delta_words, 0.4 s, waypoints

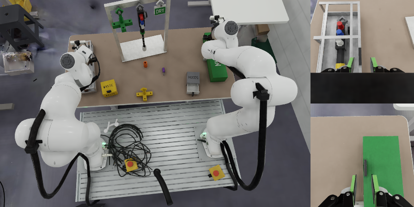R 360 987 827, -3 85 53, 100 0 5, 30. L -442 994 661, -7 83 56, 99 -1 15, 35. Camera 1127, -1 94 34, 100 1 0

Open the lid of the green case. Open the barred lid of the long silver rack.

R right 5 down 9 away 1 tipaway 0 open 1 L left 6 down 5 away 1 tipnear 2 ccw 2 tipleft 1 open 1
